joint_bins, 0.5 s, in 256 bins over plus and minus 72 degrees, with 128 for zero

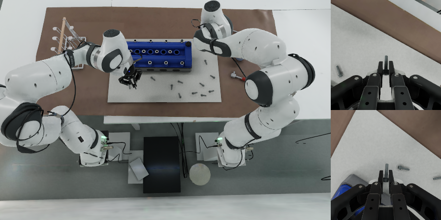R joints 4 3 12 -124 -12 129 82, 531 -262 108, 8 -11 -99, -82 -57 0, 12. L joints -53 -23 13 -147 -12 119 119, 275 156 125, -25 -13 -96, -49 87 1, 12. Camera -181 -22 1149, 29 0 -96, 0 -100 0

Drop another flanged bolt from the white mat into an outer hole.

125 127 128 137 162 109 106 0 133 134 111 140 157 133 103 0
